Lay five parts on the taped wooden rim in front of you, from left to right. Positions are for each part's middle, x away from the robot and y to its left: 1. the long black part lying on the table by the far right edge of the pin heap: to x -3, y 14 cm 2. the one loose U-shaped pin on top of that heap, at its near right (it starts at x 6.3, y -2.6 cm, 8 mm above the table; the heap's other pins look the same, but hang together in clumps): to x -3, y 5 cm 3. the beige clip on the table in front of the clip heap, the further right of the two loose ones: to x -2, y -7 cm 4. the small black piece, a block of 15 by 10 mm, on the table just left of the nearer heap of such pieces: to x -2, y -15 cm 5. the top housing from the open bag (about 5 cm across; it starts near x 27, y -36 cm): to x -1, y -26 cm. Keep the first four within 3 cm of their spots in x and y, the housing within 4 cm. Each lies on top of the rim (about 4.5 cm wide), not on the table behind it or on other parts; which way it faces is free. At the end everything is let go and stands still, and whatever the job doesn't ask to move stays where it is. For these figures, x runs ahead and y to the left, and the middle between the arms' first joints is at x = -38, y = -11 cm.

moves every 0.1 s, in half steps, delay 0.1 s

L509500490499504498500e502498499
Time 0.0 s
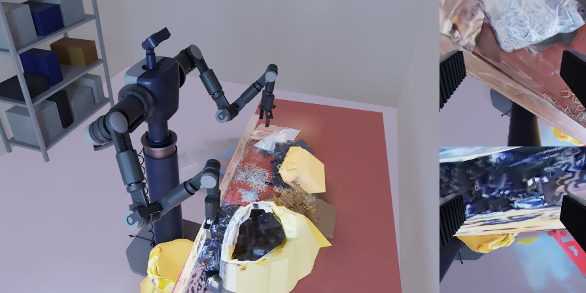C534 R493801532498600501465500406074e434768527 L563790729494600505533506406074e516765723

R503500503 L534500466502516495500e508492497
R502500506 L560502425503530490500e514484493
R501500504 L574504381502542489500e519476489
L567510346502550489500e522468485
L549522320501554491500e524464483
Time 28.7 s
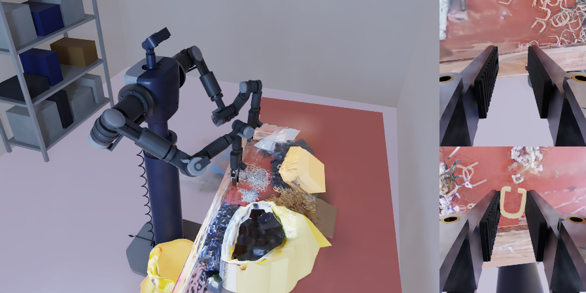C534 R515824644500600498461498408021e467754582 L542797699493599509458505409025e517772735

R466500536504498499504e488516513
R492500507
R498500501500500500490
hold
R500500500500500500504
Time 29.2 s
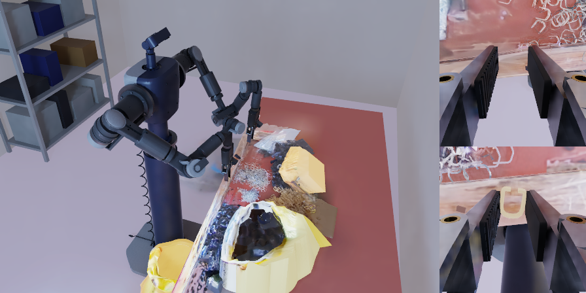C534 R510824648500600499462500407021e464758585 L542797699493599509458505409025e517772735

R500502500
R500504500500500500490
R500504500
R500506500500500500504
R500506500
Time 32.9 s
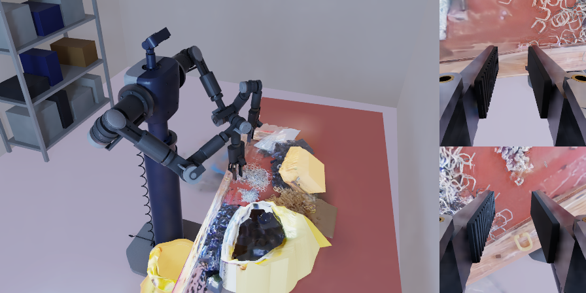C534 R526813633507600503412508453031e463760583 L542797699493599509458505409025e517772735

R520538392505596507500e461548516
R501548387502590510500e463544516
R486550397500578511500e467536514
R478544416500560511500e474526510
R482528451501536508500e485516506
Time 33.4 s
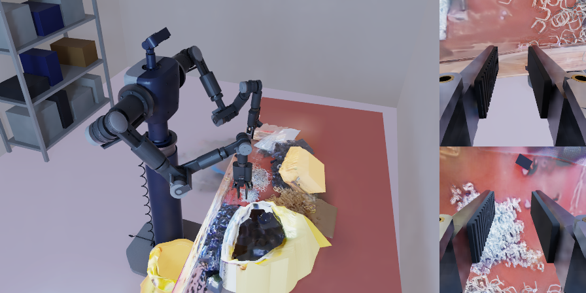C534 R527824605501600500404501529031e455770587 L542797699493599509458505409025e517772735

R492512484499514504500e494506502
R497504499
hold
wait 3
R501502502499498498500
R501504502
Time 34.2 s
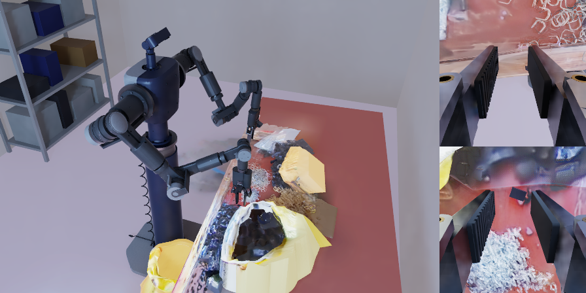C534 R526826603500600499406500535031e454771587 L542797699493599509458505409025e517772735

R499506503e503498473
R501506502e505498466
R502504493
R502504499
R501504502
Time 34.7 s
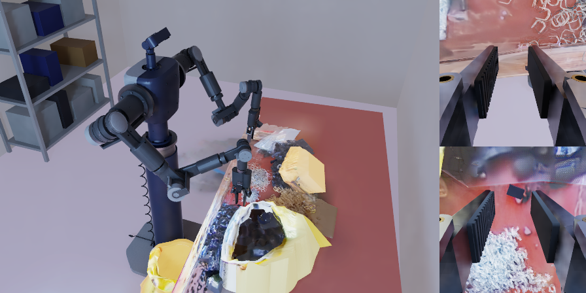C534 R526827603500600499406500535031e454771583 L542797699493599509458505409025e517772735

R501504502e503498480
R500504500e505496473
R502504493
R501506497
R500506500
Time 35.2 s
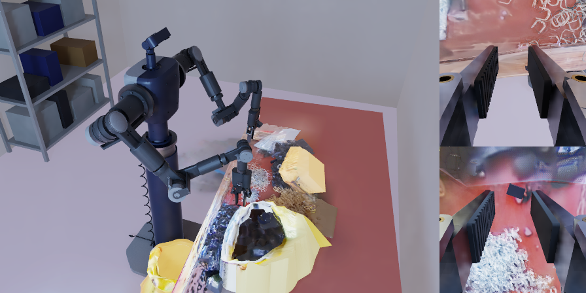C534 R526828604500600499406500535031e454771580 L542797699493599509458505409025e517772735

R500506500
R500506500e503496480
R500504500e504496477
R502504493
R499506498
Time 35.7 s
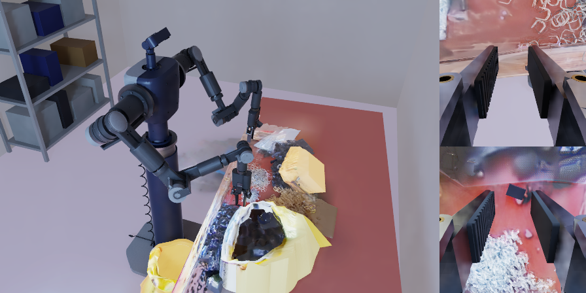C534 R526829604500600499406500535031e455770578 L542797699493599509458505409025e517772735

R500500500
R500500500
hold
R500500500
hold
R499500498
R497500497
R496500495
R497500497
Re503496486
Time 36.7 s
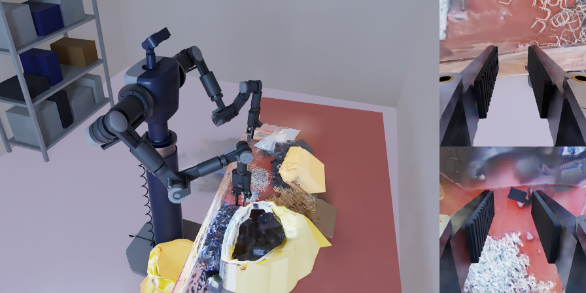C534 R526829603500600499406501535032e454770577 L542797699493599509458505409025e517772735

Re504496488
R501500496
hold
hold
hold
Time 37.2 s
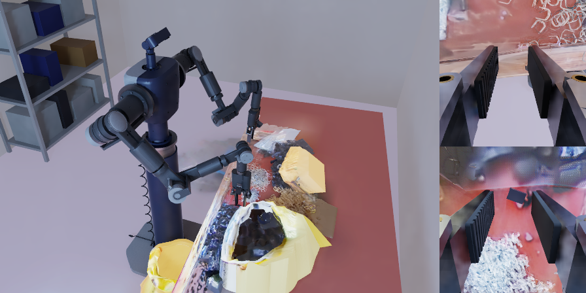C534 R526829603500600499406501534032e455770576 L542797699493599509458505409025e517772735

R500500500500500500476
R500500500500500500476
R502498499500502500486
R497498499500500500494
R500500500500500500494
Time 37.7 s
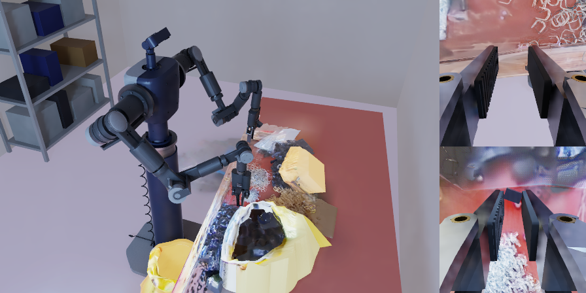C534 R526829603500600499406500534015e455770575 L542797699493599509458505409025e517772735

R500500500500500500494
R499484503
R499472503
R489456517
R479442529
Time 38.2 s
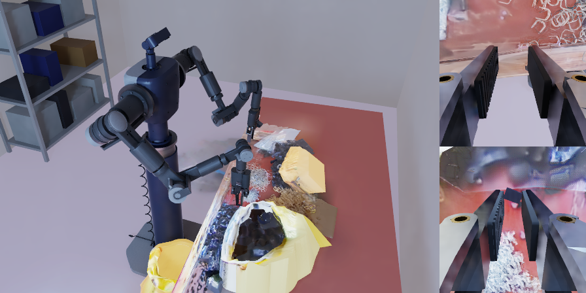C534 R523824603499600499406500535015e455769575 L542797699493599509458505409025e517772735

R489464521
R501492508e505494492
Re505496490
R501498496
hold
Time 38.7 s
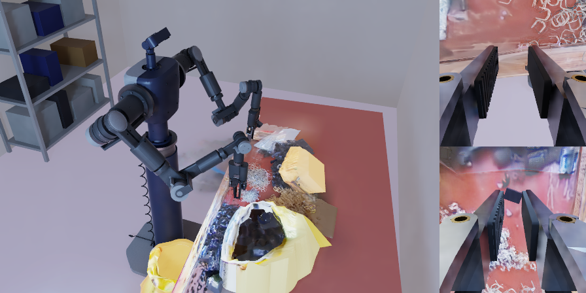C534 R522819607500600499406500534015e455769578 L542797699493599509458505409025e517772735

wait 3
R467514550498486501490e487514522
R402532645498456501490e458538560
R383530664503450501490e451540569
R436512587503474501490e473522537
R484502521
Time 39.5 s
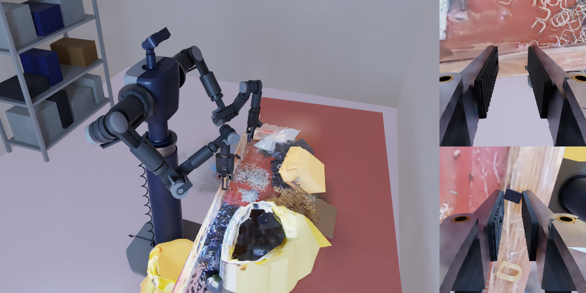C534 R505824631500600499400500509015e450774585 L542797699493599509458505409025e517772735

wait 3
R500502500
R500504500
R500506500
R500506500e506496481
R500506500e507494478
R502504493
